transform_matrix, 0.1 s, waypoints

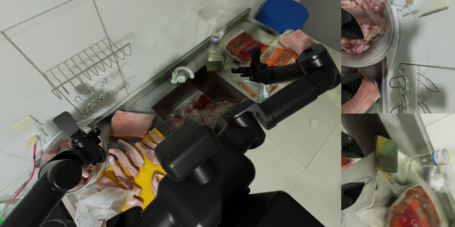R 276 -725 143, 64 -34 -69, -54 -84 -8, 42. L 441 193 327, 65 -1 -76, -2 -100 0, 63. Camera 7 115 1033, 33 -31 -89, -69 -72 0
right matrix: 0.551 -0.536 0.639 0.276 -0.419 -0.840 -0.344 -0.725 0.722 -0.078 -0.688 0.143; gripper: 0.042
left matrix: 0.758 -0.021 0.652 0.441 -0.016 -1.000 -0.014 0.193 0.652 0.001 -0.758 0.327; gripper: 0.063

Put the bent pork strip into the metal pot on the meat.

right matrix: 0.549 -0.538 0.640 0.276 -0.420 -0.839 -0.345 -0.725 0.723 -0.080 -0.686 0.144
left matrix: 0.638 -0.062 0.767 0.397 -0.040 -0.998 -0.047 0.138 0.769 -0.001 -0.640 0.371; gripper: 0.064
